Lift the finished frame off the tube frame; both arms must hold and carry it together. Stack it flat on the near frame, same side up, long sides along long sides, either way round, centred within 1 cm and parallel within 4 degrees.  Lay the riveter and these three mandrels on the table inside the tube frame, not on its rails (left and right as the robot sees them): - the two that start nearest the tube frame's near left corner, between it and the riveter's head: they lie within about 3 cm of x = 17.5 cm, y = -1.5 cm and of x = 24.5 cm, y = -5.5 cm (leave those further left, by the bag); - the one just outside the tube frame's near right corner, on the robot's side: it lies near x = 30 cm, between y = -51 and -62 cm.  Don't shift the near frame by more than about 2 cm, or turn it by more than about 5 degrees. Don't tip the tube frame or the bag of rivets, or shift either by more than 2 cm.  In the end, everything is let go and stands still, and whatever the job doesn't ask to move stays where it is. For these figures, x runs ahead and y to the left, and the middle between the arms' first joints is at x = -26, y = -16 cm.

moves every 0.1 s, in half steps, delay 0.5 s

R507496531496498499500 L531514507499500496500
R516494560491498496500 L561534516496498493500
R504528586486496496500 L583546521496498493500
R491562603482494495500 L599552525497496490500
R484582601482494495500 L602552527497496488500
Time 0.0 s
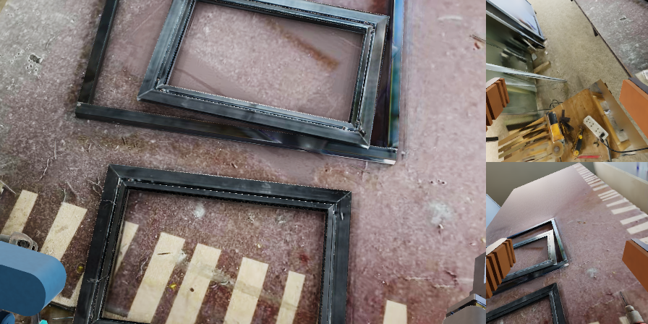C566 R566646288527533591588531463068 L327649344519563575573542446068

R479592600482494495500 L604554528495498489500
R474602591482494495500 L607548531495498489500
R472608581482494495500 L608542533495498491500
R474602574482494495500 L607548529497498490500
R474598576482492495500 L608556529497496490500
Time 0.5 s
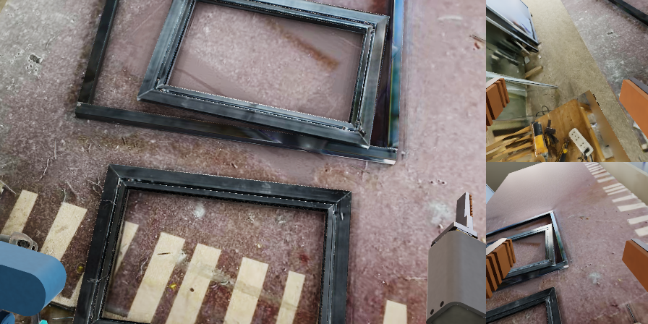C566 R566652308525541588590523464068 L347658350522562575577536447068

R479590583484492494500 L602564522497496490500
R482580589484492494500 L595568518497498490500
R483580592482492495500 L598564521497498490500
R483580592482492497500 L603558524497496488500
R485578590484492496500 L602552528497496490500
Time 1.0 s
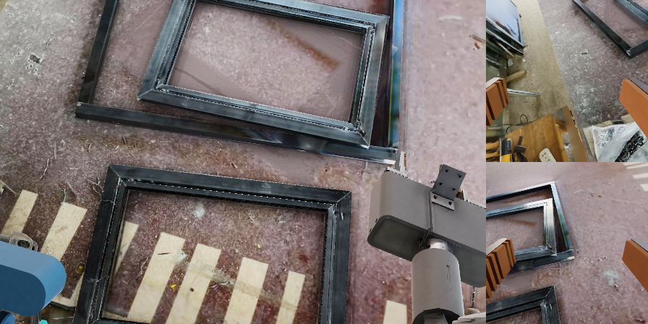C566 R559678331522553582593513467068 L377669358527562574581527448068

R485576590484492496500 L602554528495496491500
R492574594487492498482 L604556528495496491500
R499576596489494499482 L602554527495496491500
R511570595494498500500 L602556528495496491500
R512566592 L600556529495496491500
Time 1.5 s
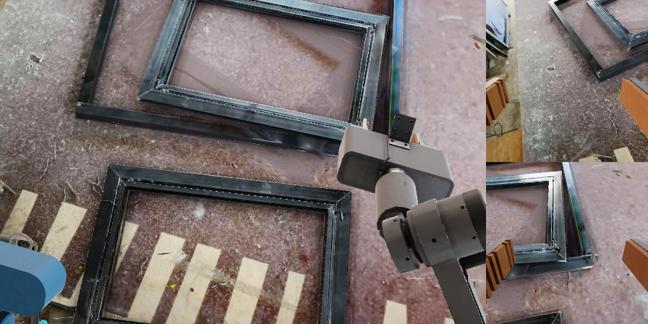C566 R554699356518564575596504473068 L406685364531561573584518449068

R514554575 L603558530495496489500
R509542554 L597558532495496489500
R506522527 L587564549495496491492
R501506504 L575566564496496493492
R504502499 L555568580497496497500
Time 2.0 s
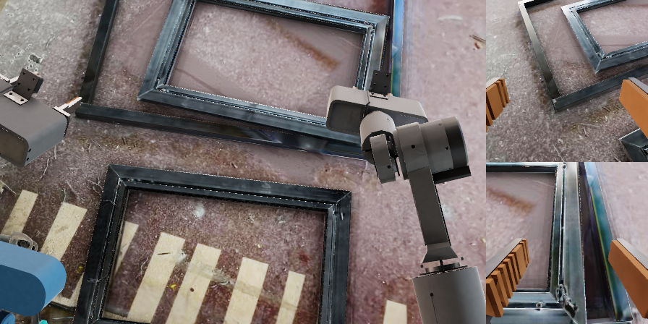C566 R554717382516570570598500478050 L435698371535560572587508451068

R506502498 L538570589
R506502498 L521558577
R504502499 L509544560
R504502499 L497524534
R505502496 L493512510
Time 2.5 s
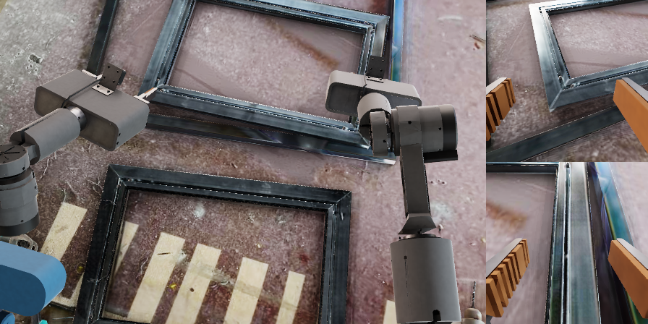C566 R555725392516570570598500478050 L460713384539558571588500452061

R505502496 L492506507
R506502498 L492506507
R506502498 L492506507
R505502496 L491508505
R505502496 L490508507
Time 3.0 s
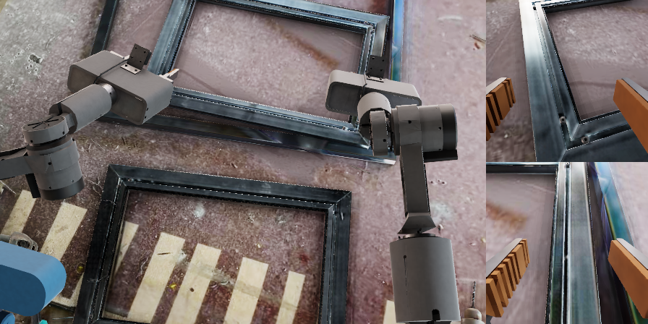C566 R555725392516570570598500478050 L465723398539558571588500452061

R506502498 L492506507
R506502498 L491506505
R504502499 L490506507
R506502498 L490506507
R506502498 L492506507
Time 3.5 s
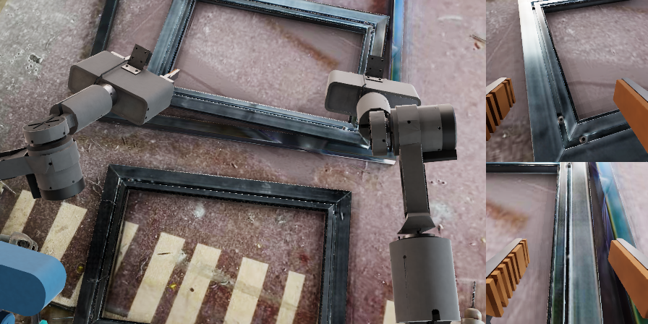C566 R555725392515570570598500478050 L466723398539558571588500452061

R505502496 L491506505
R505502496 L489506505
R506502498 L490506507
R506502498 L492506507
R506502498 L492506507
R506502498 L490506507
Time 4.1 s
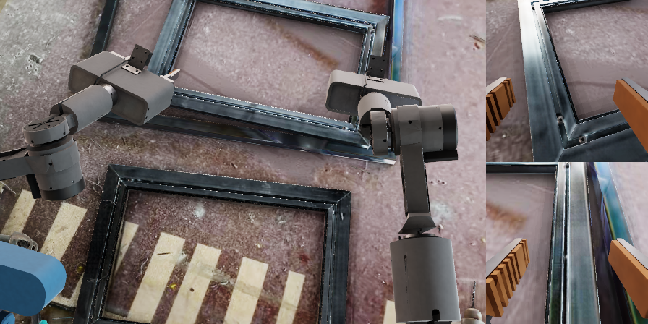C566 R555725392516570570598500478050 L466723398539558571588500452061

R505502496 L490508507
R505502496 L490508507
R506502498 L492506507
R506502498 L492506507
R504502499 L489506505
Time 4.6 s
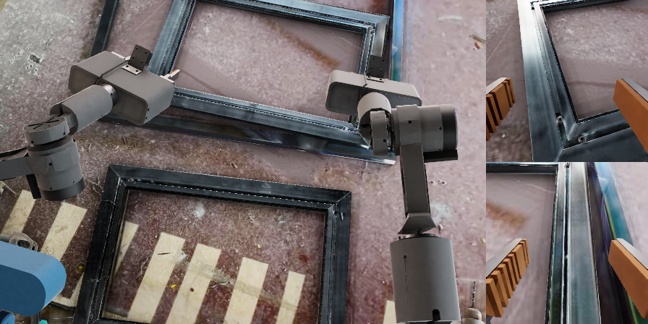C566 R555725392516570570598500478050 L466723398539558571588500452061

R506502498 L489506505
R505502496 L492506507
R505502496 L492506507
R506502498 L492506507
R506502498 L490506507
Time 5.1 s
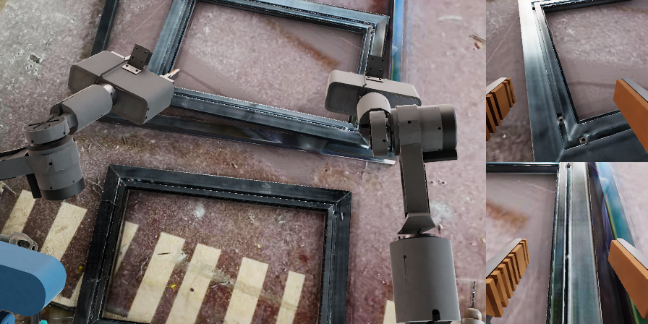C566 R555725392516570570598500478050 L466723398539558571588500452061

R505502496 L489506505
R506500498 L490508507
R506502498 L492508507
R504502499 L492506507
R505502496 L490506507
